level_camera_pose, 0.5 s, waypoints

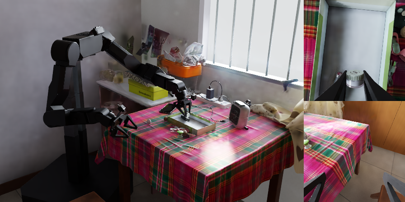R -103 693 1457, 86 39 -33, -37 3 -93, 99. L 205 727 1764, 31 90 -31, -71 0 -70, 27. Camera 792, 0 34 94, 100 0 0
R474673614586539467463503407099 L551682691531590469429500430027

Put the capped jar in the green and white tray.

R474674614586539467464502407099 L558688696533590472434500425000
